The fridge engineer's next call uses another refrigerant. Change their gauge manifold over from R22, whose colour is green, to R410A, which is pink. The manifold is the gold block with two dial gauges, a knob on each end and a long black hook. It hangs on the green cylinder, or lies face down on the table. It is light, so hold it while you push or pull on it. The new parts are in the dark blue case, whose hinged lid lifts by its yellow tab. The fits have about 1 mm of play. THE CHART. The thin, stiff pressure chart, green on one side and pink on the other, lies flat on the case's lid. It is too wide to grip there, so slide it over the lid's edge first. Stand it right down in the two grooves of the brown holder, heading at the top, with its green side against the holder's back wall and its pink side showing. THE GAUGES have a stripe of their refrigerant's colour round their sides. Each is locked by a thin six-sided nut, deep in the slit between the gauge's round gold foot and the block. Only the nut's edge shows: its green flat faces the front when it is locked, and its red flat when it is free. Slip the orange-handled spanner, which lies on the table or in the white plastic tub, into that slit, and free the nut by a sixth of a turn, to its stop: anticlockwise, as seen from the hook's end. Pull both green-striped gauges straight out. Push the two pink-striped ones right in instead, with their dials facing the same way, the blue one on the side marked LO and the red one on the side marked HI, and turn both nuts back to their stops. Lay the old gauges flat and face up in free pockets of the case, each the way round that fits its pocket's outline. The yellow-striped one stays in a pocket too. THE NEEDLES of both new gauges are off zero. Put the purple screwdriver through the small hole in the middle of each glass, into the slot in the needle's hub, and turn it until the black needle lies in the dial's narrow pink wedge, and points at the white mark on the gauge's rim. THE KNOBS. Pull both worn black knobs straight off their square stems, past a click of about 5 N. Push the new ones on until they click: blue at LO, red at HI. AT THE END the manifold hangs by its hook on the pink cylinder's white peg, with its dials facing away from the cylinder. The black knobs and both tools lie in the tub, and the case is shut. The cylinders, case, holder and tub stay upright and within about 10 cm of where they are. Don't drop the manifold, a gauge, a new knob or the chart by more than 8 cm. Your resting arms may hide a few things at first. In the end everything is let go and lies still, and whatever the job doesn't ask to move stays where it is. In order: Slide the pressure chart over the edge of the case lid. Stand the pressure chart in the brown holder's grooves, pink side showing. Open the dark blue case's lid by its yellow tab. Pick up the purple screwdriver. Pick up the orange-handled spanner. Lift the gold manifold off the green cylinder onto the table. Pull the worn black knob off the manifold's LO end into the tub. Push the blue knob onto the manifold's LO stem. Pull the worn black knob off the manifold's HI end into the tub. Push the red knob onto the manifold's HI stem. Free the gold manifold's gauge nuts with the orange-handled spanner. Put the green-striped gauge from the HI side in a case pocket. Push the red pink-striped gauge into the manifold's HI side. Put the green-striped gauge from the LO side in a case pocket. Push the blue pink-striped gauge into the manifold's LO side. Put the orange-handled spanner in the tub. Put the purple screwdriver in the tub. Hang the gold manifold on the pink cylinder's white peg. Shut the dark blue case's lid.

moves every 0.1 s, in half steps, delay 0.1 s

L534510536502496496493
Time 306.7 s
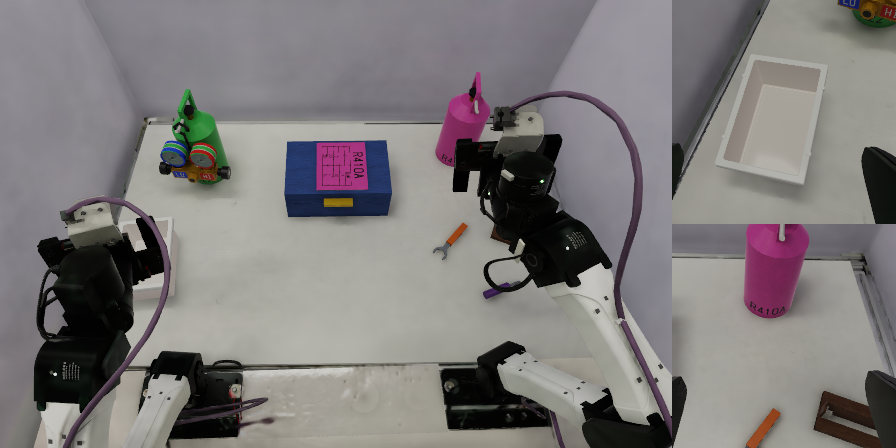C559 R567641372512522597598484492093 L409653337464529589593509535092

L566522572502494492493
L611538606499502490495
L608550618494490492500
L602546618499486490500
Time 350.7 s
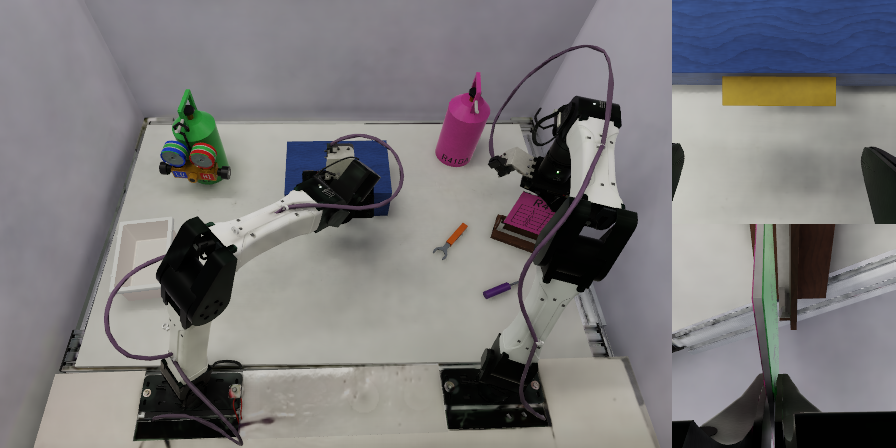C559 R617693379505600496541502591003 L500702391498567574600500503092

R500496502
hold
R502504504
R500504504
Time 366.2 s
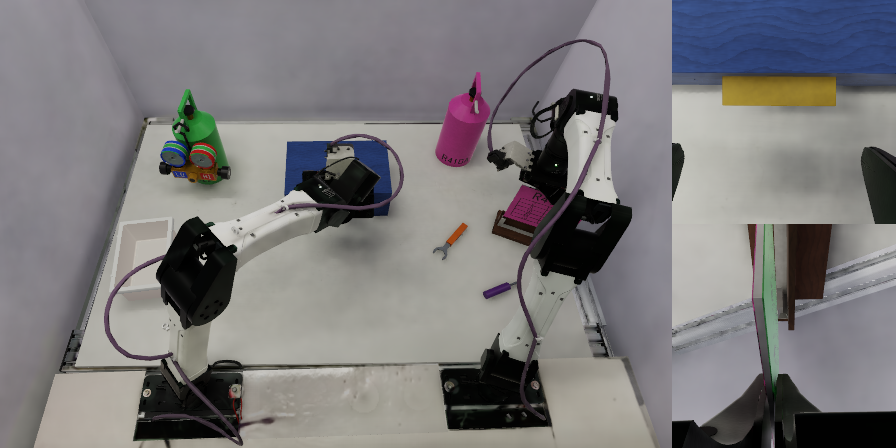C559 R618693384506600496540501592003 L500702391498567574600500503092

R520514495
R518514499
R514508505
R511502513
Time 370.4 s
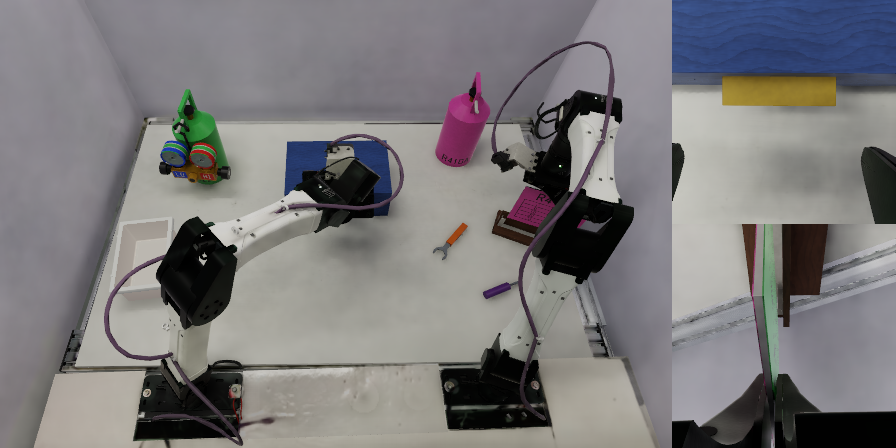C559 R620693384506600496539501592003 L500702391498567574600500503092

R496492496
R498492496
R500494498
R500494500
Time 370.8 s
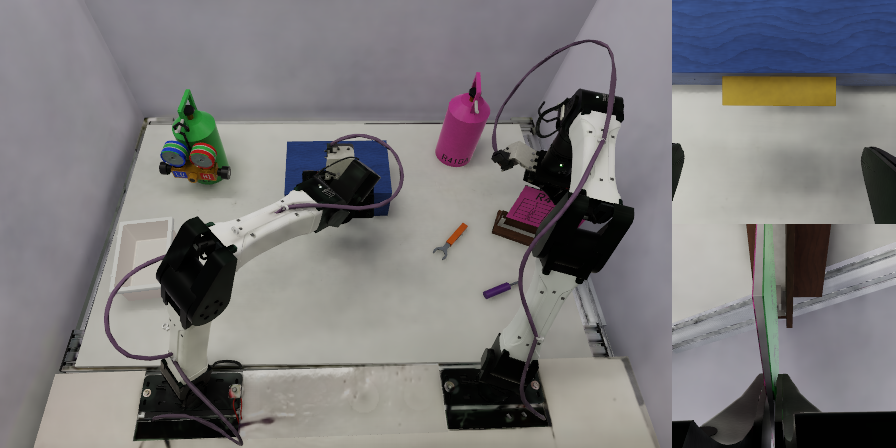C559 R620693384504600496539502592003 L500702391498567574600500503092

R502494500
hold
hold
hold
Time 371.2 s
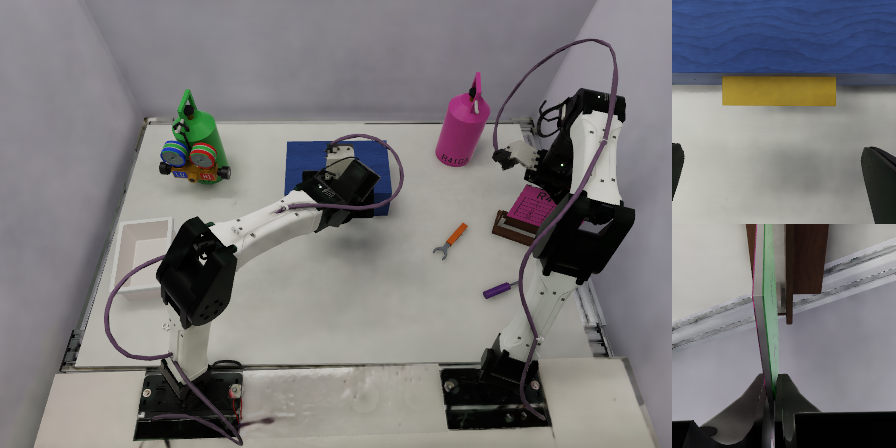C559 R620692383505600497540501592003 L500702391498567574600500503092

R496510506
R491516510502500498498
R491520512
R493526512498500500498
R497522516
R501522522
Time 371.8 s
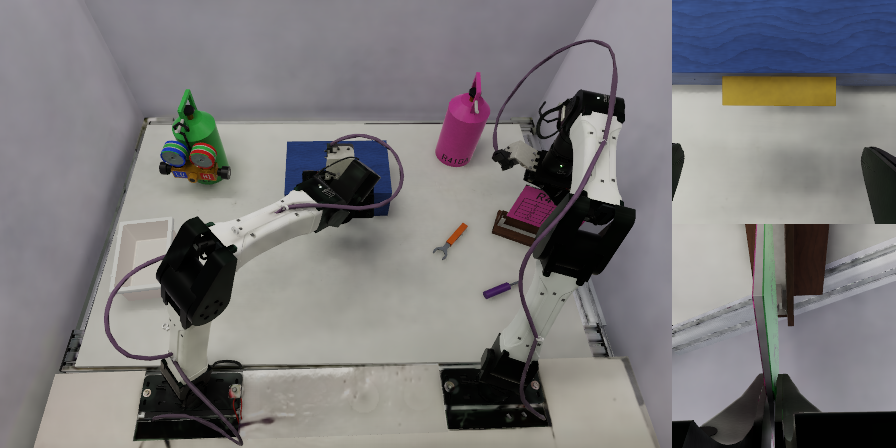C559 R620693383505600498541500591003 L500702391498567574600500503092

R501520524
R501522524498498500498
R499536518
R497544514496498500498
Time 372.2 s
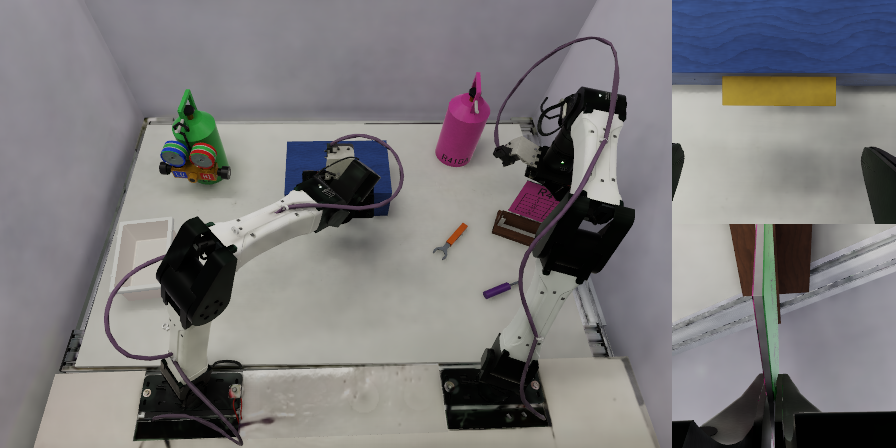C559 R620691385506600500542497591003 L500702391498567574600500503092

R497550514
R495556510494498500498
R495544510
R496546508494498500498
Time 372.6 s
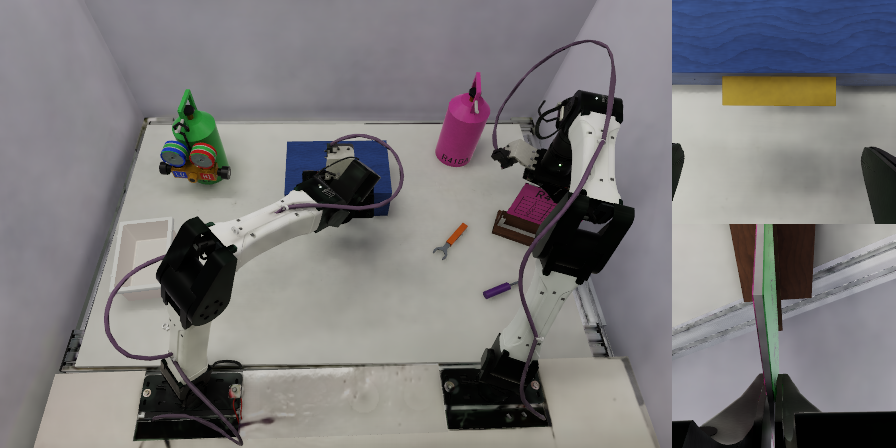C559 R620694385506600500542498591003 L500702391498567574600500503092

R496552506492498502498
R496554506492496502498
R496554506492496502498
R496554508490498501498
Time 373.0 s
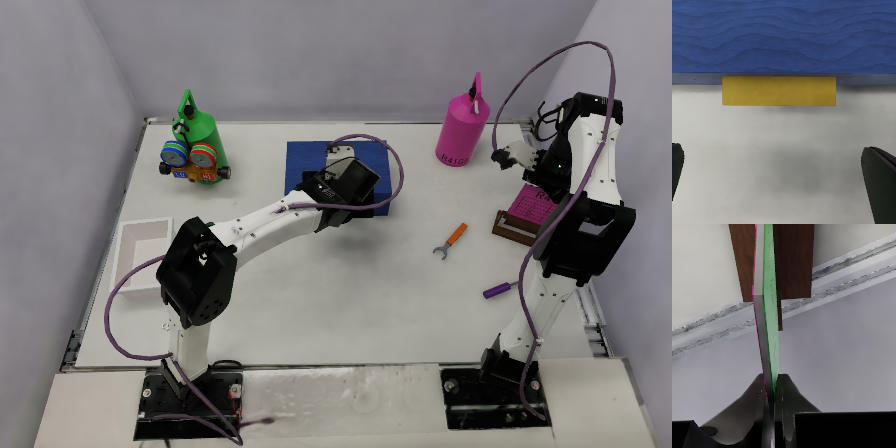C559 R620694385506600501542496591003 L500702391498567574600500503092

R498554508490498503498
R498552508488498503498
R496552508488496503498
R498552508490498503498
R498552508490498503498
R498550508490498503498
R498550508490498503498
R498550508490498503498
R498550508490498503498
R498550508490498503498
R498550508490498503498
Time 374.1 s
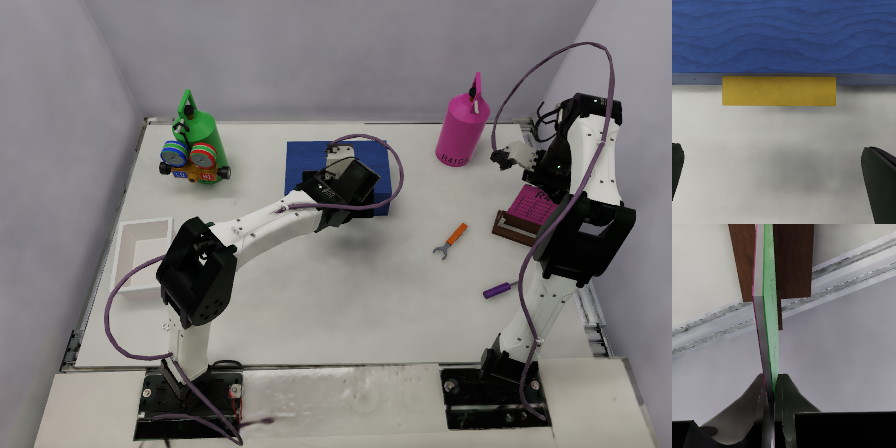C559 R620694385507600501542496591003 L500702391498567574600500503092

R498550508490498503498
R498550508490498503498
R500500500500500500498
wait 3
R498492496
R496482492496500502498
R497486488492498504498
R499488484492498504498
R499490482492496504498
R499488484494496504498
R497488486494496502498
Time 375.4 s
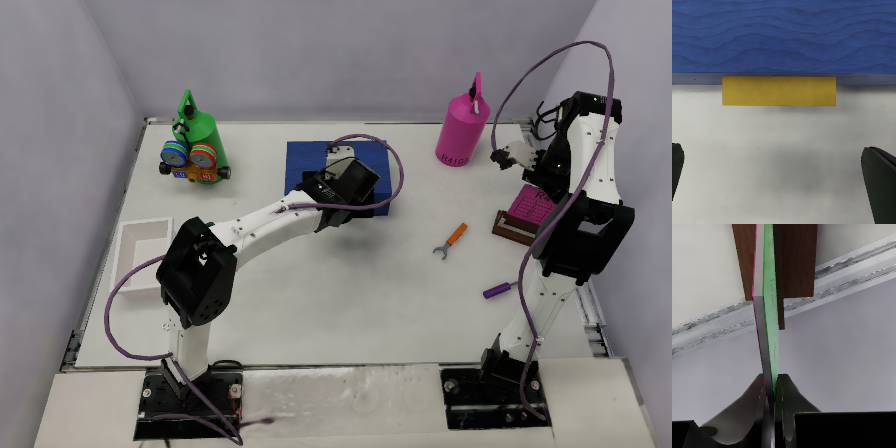C559 R620694385506600499542498591003 L500702391498567574600500503092

R495488486496496502498
R498488492
R500488494
R500488494
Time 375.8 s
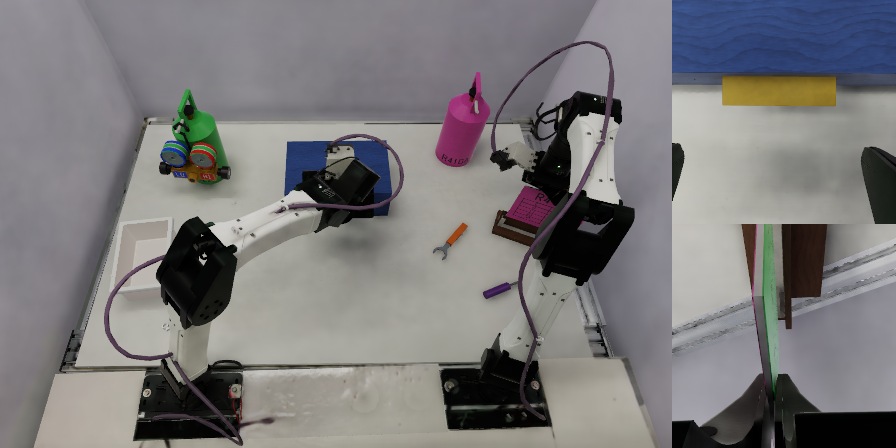C559 R619694384506600497541500591003 L500702391498567574600500503092

R498488498
R500490500
R500492500
R500496500
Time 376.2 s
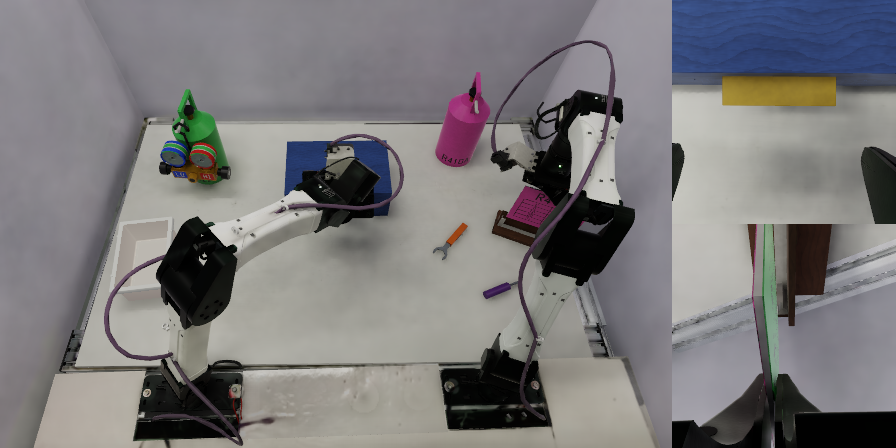C559 R619693383505600497540501592003 L500702391498567574600500503092

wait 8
R500502506
R501508510502502500498
R501508510
R501514510
R501518512
R501522512
R504528508496502502498
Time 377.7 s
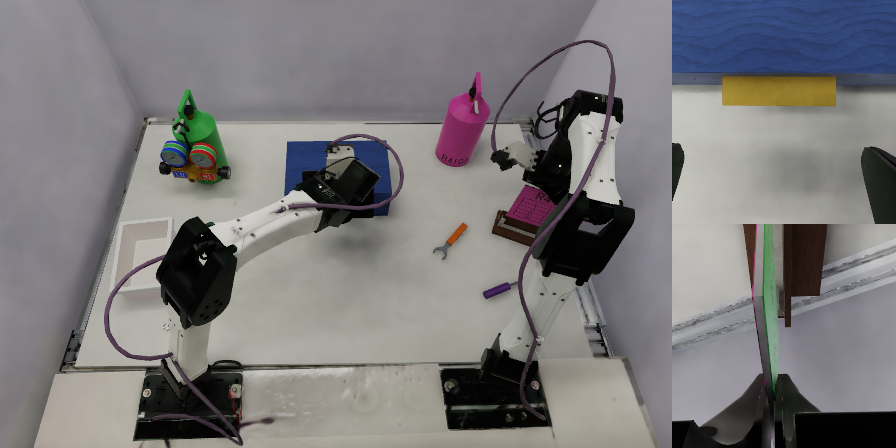C559 R619693384505600498540500592003 L500702391498567574600500503092

R502528504496504502498
R500528502494504502498
R500528500494502502498
R500526500492502504498
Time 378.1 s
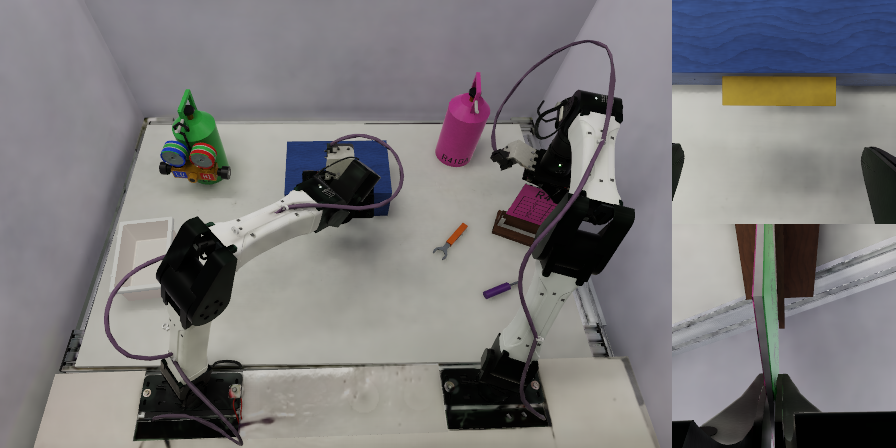C559 R620693385506600499540498592003 L500702391498567574600500503092

R500526498492502504498
R500524500492502504498
R498524500494502502498
R500520500494502502498
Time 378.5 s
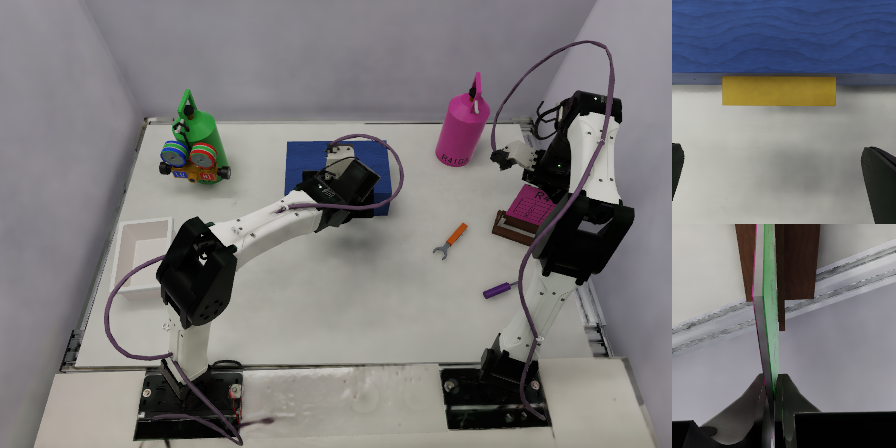C559 R620694385505600498540499592003 L500702391498567574600500503092

R500512498
R502504500
R500500500
hold
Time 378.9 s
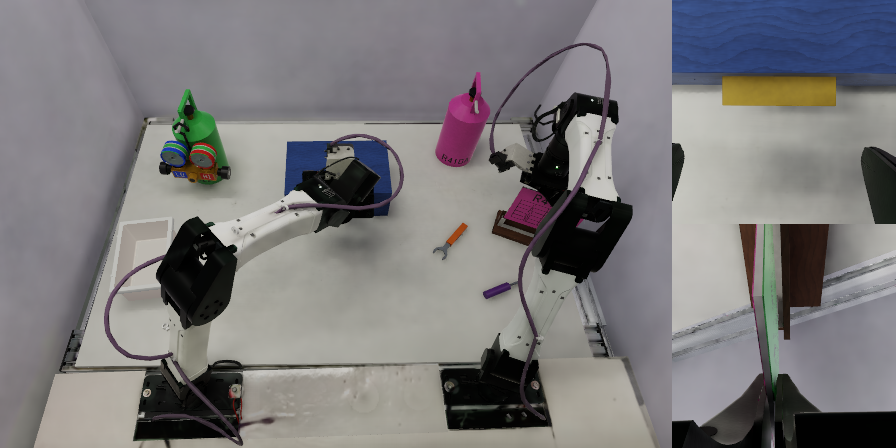C559 R620696385504600496541502591003 L500702391498567574600500503092

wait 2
R504500504
R506502508
R505506510
R503510512504500498498
R503512512
R503512510
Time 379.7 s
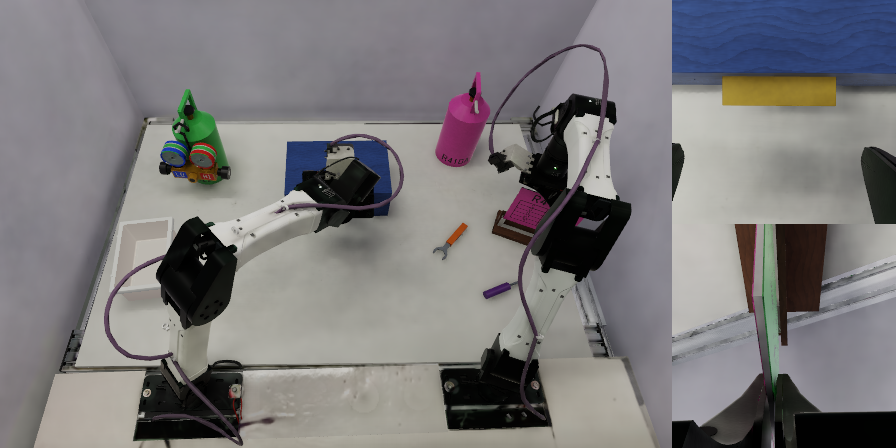C559 R620698386504600496541502591003 L500702391498567574600500503092

R502518504
R502516504
R502518504
R502514504
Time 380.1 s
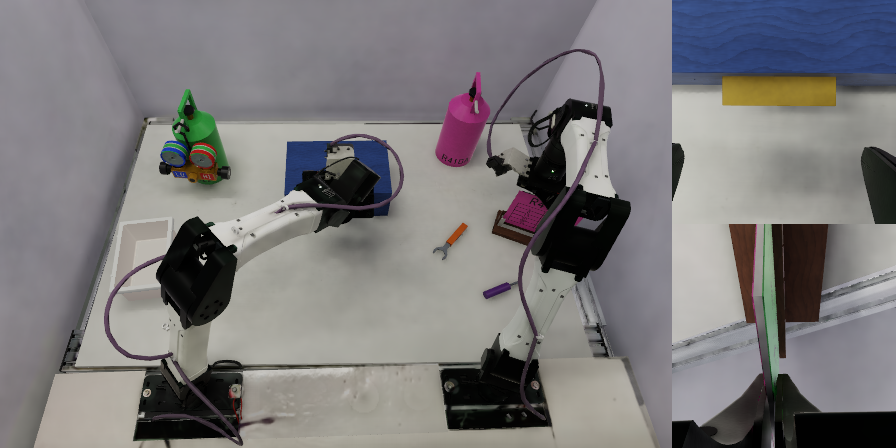C559 R620702386504600495541503591003 L500702391498567574600500503092

R502508502
R502504502
R500504500
R500504500
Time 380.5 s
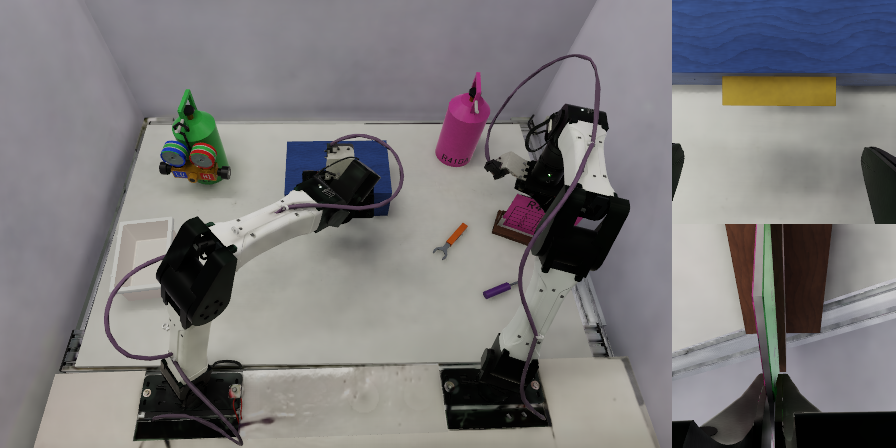C559 R620705386504600495541503591003 L500702391498567574600500503092

R500504498504500498498
hold
hold
hold
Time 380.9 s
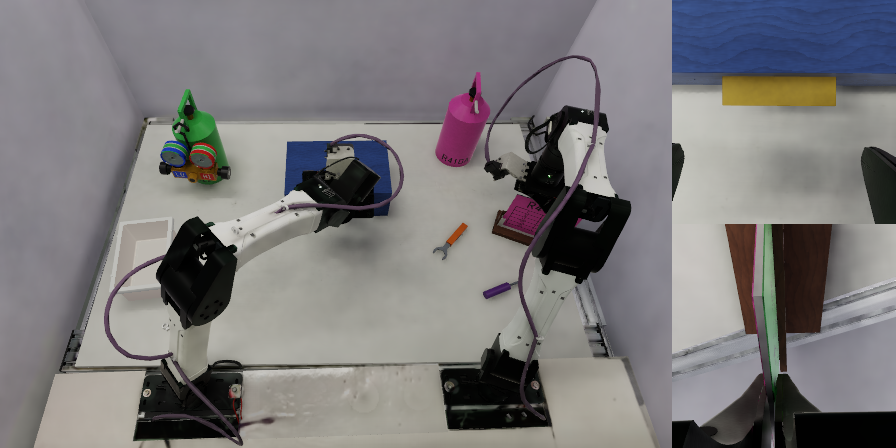C559 R620705386504600496541502591003 L500702391498567574600500503092

hold
hold
hold
hold
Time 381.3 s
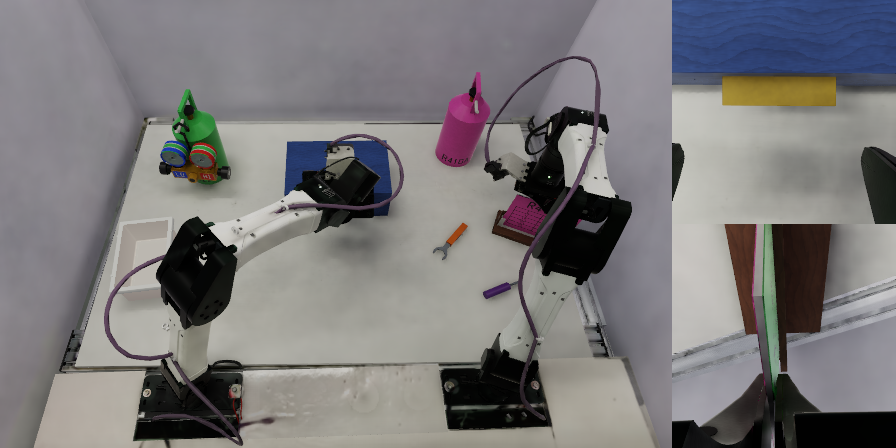C559 R620705385505600497541501591003 L500702391498567574600500503092

hold
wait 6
R500504498496498502516 L505512512
R498504494494498502516 L509524526502502498500
R495484488492498502514 L510538535
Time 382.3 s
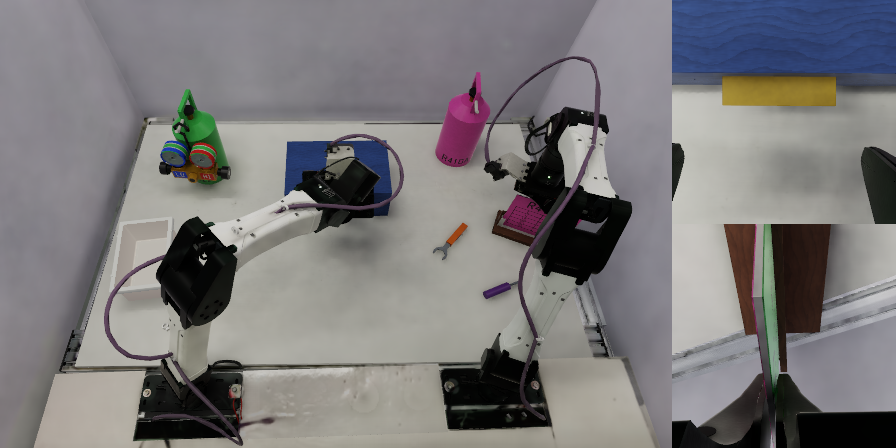C559 R620705386505600497541501591010 L500703391498567574600500503092

R493462482490498503500 L510548543
R493462484490498503500 L506542534
R496450492496500502500 L505534526
R496452494 L505524518
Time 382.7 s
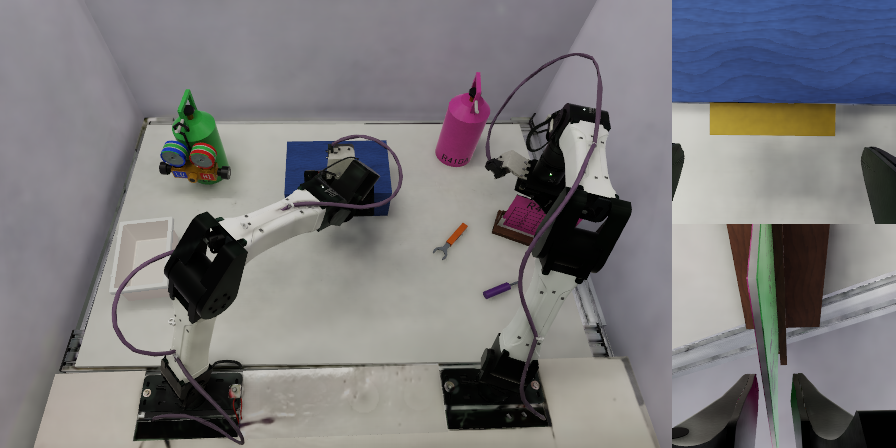C559 R620702386505600496541502591018 L501707395498567574600500503092

R498452498498500500500 L505522516
R498456498 L501526516498502502500
R498462494498500500500 L499528514
R496470492 L499526512
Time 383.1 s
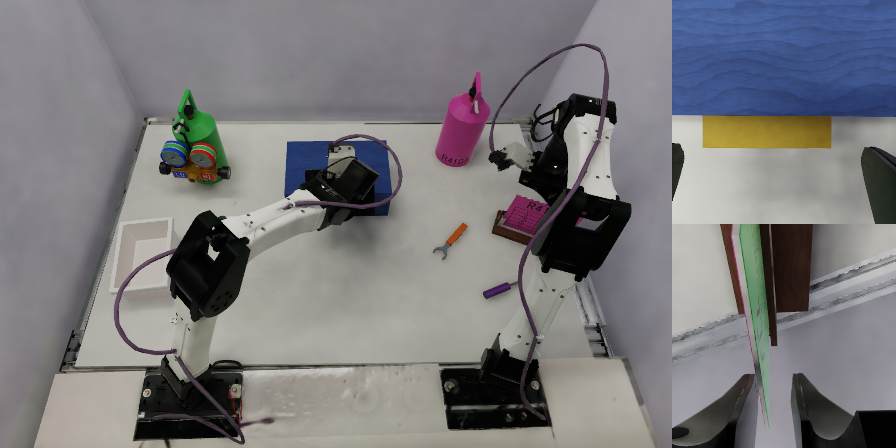C559 R620697387505600498541499591018 L501708396498566575600499503092

R497478490 L501522516
R497482490 L503520518
R497484490 L503522522
R498484492 L503522522
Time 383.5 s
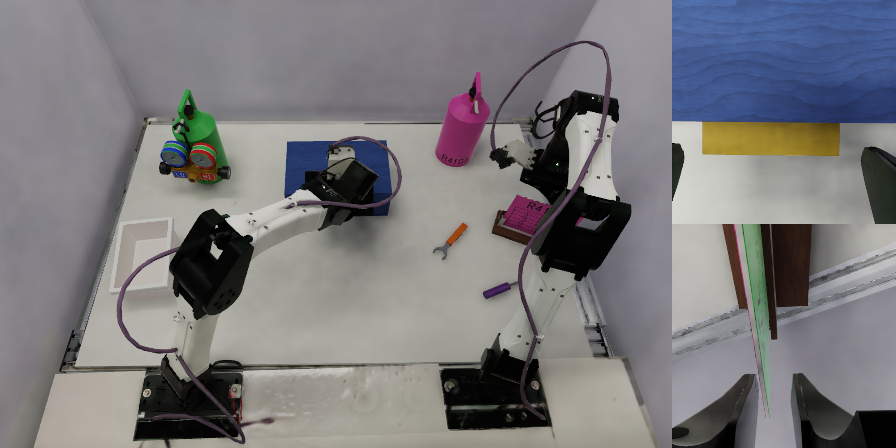C559 R620696387505600498541499591018 L501711397498567574600500503092

R498486494 L503516518
R498488494 L503510514
R498492492 L505508512
R498496494 L503508510
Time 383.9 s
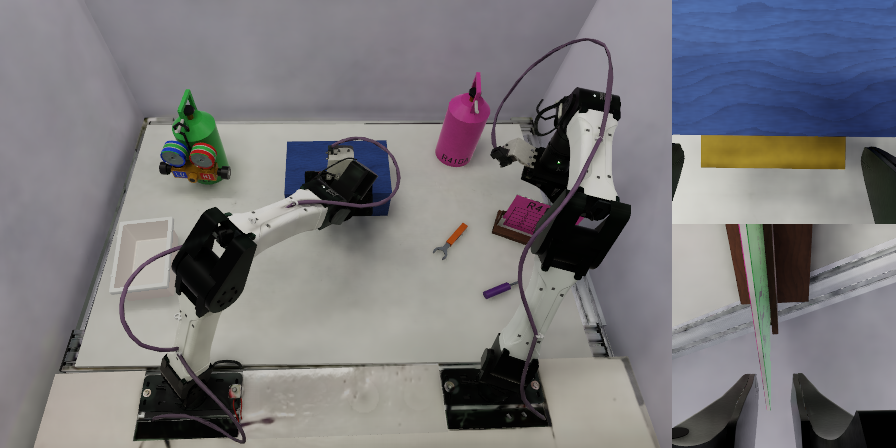C559 R620694387505600498541500591018 L501712398497567574600500503092

L504508508
L504510508
L502510508
L502508506
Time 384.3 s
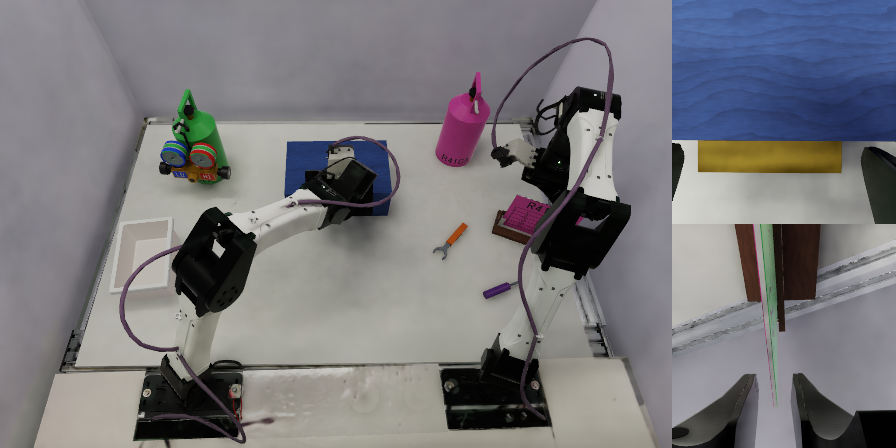C559 R620694386505600496542501591018 L501712399498567574600500503092

L500504502498500500495
L502500500498500500495
L502496500500500500492
L502496500500498500492
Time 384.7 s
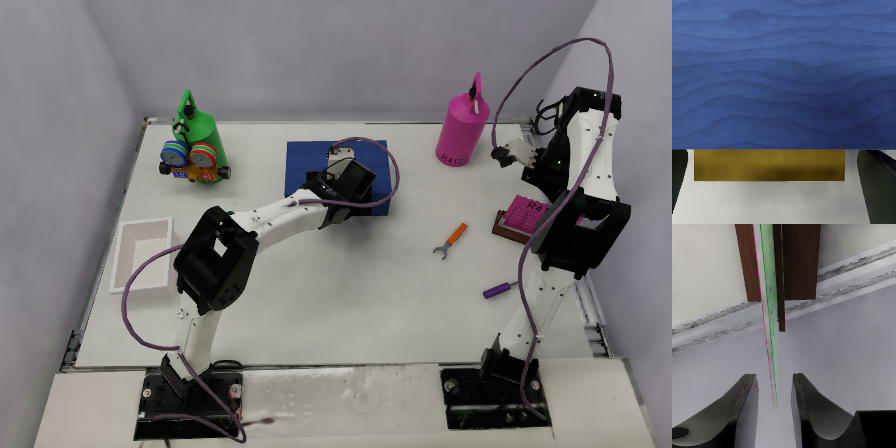C559 R620694386505600496542502591018 L501714399499567574600500502087

L500498500500498500492
L500498500500498500492
L498500498498498502492
L496502496498498502492
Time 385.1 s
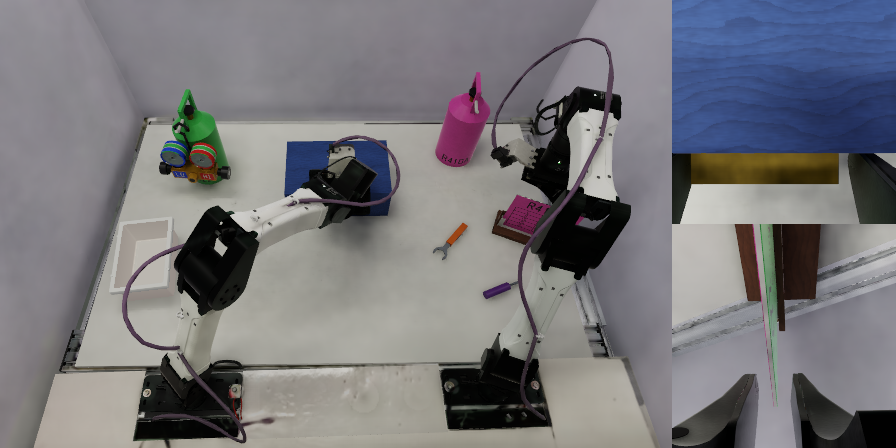C559 R620694386505600496542502591018 L501713400499567574600500502076

L498502496498500502492
L502502496500500500492
L502500496500500500492
L502500498500500498495
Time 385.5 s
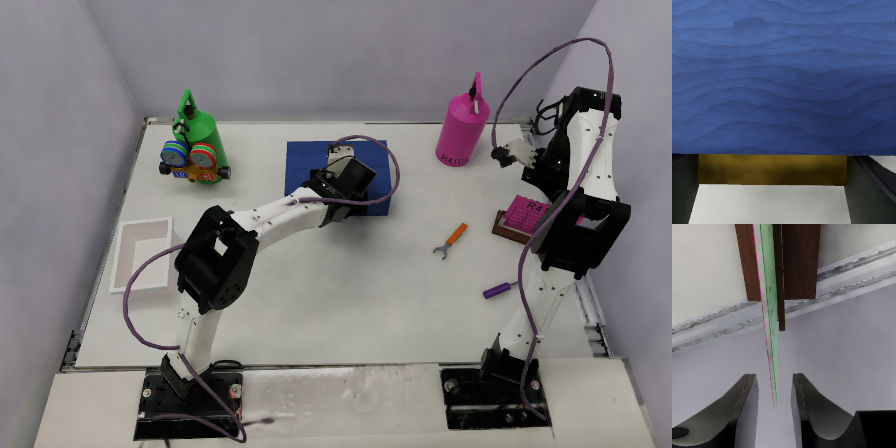C559 R620694386505600496542502591018 L501713400497567574600501503070

L500500498500500500495
L500500500500500500506
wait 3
L500476506508498498500
L499452512516498499500
L499424518524498499500
L499396526532498498500
L498368536540498498500
L498342546548498499500
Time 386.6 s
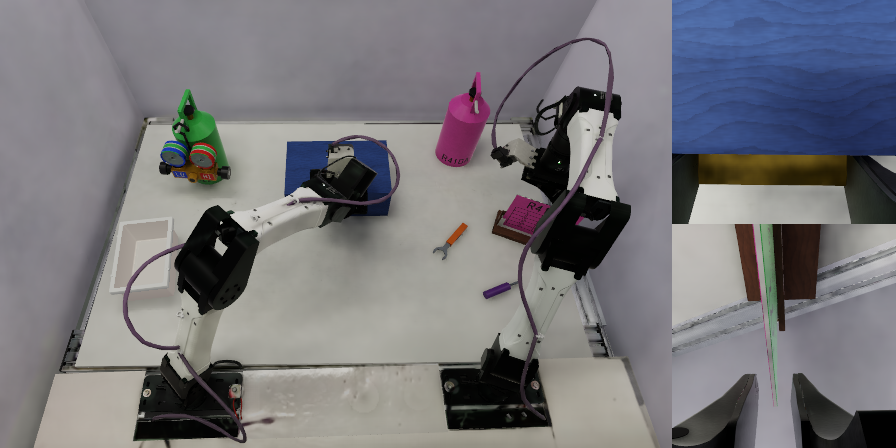C559 R620694386505600496542502591018 L501713400497567574600501503070

L498346546546498496500
L498358544544496496500
L499346556548494495500
L499358554544494494500
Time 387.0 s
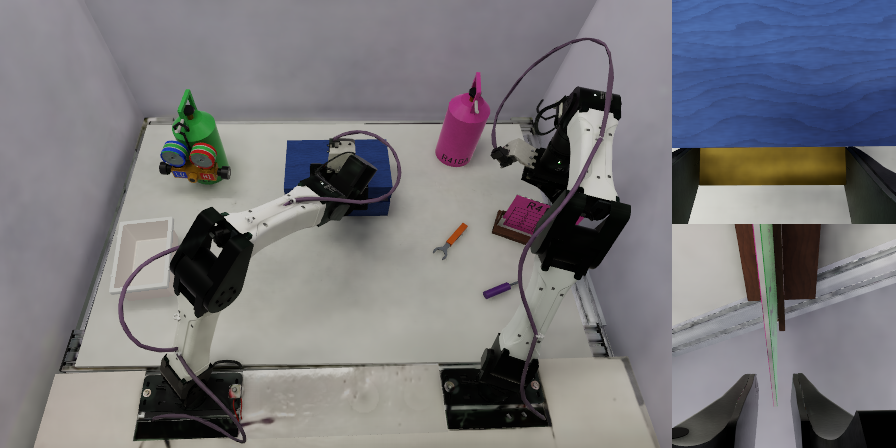C559 R620694386505600496542502591018 L501708401498564577600502501070

L499360554544494494500
L503342564550496493500
L503348560549496491500
L503352558549496491500
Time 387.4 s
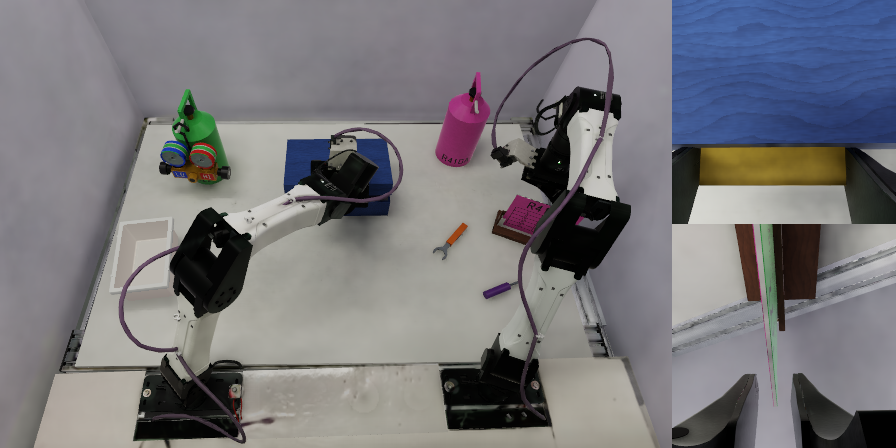C559 R620694386505600496542502591018 L501705402497562579600504501070

L503360554545496488500
L502346568551496487500
L502348568551496487500
L502352566549496487500
